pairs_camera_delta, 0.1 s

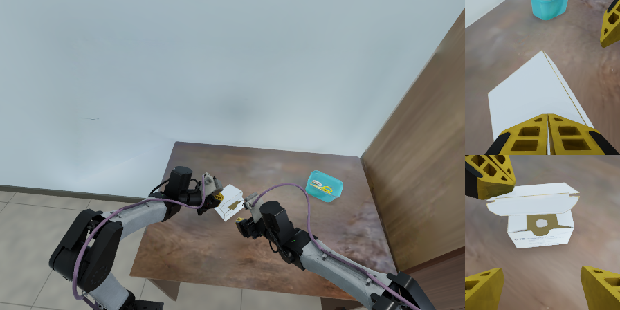R 54 208 794, -48 -12 87, 81 -44 39, 64. L -43 157 834, 83 12 54, 30 73 -62, 0. Camera 864, 3 -64 -77

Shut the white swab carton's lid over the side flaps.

R: position x=+1 y=+0 z=+0 rotation rx=-0.1 ry=+0.1 rz=-0.1 grip=-1 | L: position x=+6 y=+19 z=+20 rotation rx=+0.7 ry=-1.6 rz=-1.3
